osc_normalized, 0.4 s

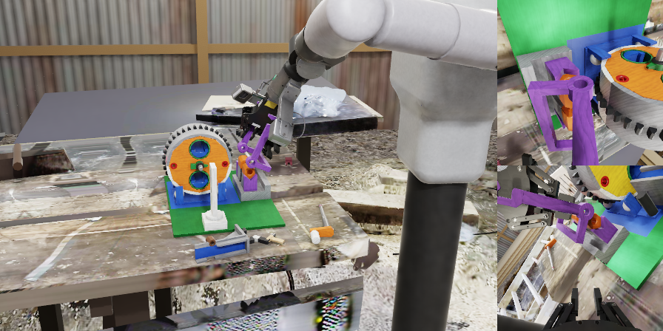R 343 -183 58, 11 94 -33, 63 -32 -70, 19. L 411 -113 128, 44 -46 -77, 89 12 44, 14. Camera 489 1137 531, -6 -93 -36, -100 6 0

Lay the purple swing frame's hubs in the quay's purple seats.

[-0.001, -0.003, -0.005, 0.000, 0.000, 0.000, 0.47, 0.006, 0.000, -0.032, -0.014, -0.011, 0.002, 1.00]
